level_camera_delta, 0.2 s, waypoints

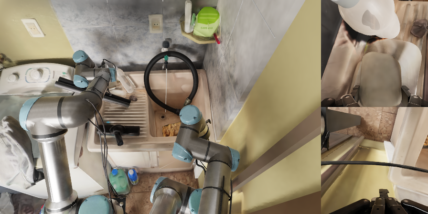R 229 867 395, 39 92 7, -24 3 97, 0. L -363 997 870, 22 96 17, 29 10 -95, 70. Camera 1067, 0 82 57, 100 0 0

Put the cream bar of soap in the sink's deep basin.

R510389529497486518499 L500502499500500500460
